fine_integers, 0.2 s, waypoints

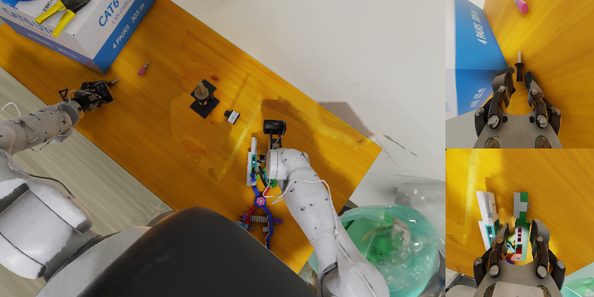R 465 31 36, 26 19 -95, 60 -80 0, 44. L 292 667 19, 82 19 -53, -29 -66 -69, 21. Camera 182 20 1039, 19 16 -97, 63 -78 0
46469,3130,3575,-28494,-9412,-4667,4428,29192,66658,1939,-22042,8394,-10804,2110

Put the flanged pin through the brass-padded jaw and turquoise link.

46580,2769,4561,-28516,-9292,-4808,4574,29267,66647,1928,-22061,8377,-10784,0
